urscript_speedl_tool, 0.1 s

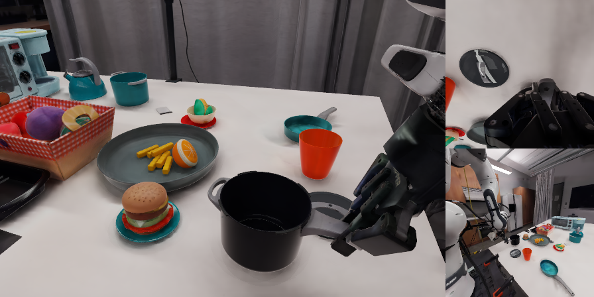R 137 261 243, -36 92 17, -40 1 -92, 24. Camera 339, -1 50 87, 100 2 0

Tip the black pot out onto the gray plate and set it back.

speedl(in_tool([0.000, -0.003, -0.005, 0.00, 0.00, 0.00]), a=5)
rq_move(255)
